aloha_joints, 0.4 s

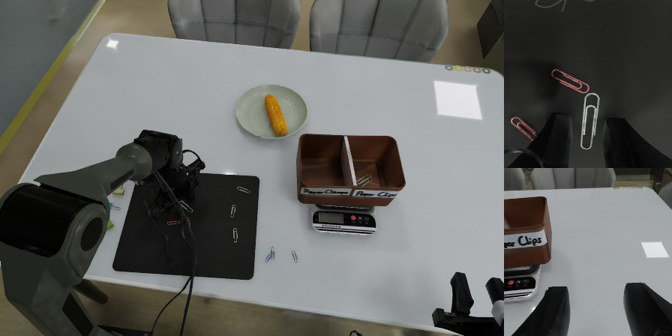R joints -1 14 -8 -9 17 10, 191 -289 177, 95 0 -32, 1 -100 3, 36. L joints -10 105 -60 -4 49 -68, 316 249 23, 1 -1 -100, 89 -46 1, 20. Camera 4 35 733, 52 9 -85, 18 -98 0
[-0.172, 1.836, -1.053, -0.070, 0.857, -1.189, 0.24, -0.012, 0.239, -0.146, -0.155, 0.305, 0.168, 0.43]

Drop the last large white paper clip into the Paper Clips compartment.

[-0.177, 1.854, -1.032, -0.061, 0.794, -1.194, 0.23, -0.012, 0.239, -0.146, -0.155, 0.305, 0.168, 0.43]
